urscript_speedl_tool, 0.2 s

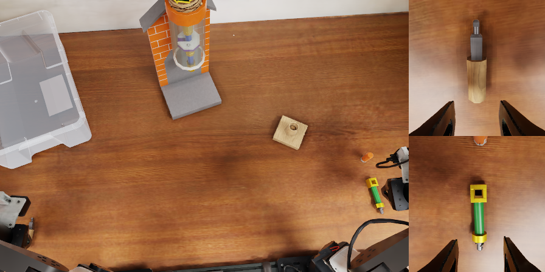R 454 802 177, -3 97 25, 99 0 14, 35. L -439 851 61, 0 100 -1, 100 0 -4, 35. Camera 893, 0 93 37, 100 0 0

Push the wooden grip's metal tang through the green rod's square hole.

speedl(in_tool([0.000, 0.000, 0.000, 0.00, 0.00, 0.00]), a=5) # right
rq_move(164) # right
speedl(in_tool([0.002, 0.003, 0.039, 0.02, 0.01, 0.00]), a=5) # left
rq_move(167) # left
